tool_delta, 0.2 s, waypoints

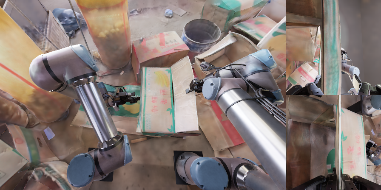R 238 565 285, -57 82 3, -82 -58 6, 5. L -44 674 305, 88 -47 -3, -47 -88 0, 70. Camera 945, -1 91 42, 100 1 0

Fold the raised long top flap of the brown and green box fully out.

R500500500500500500495 L499501523501500500499
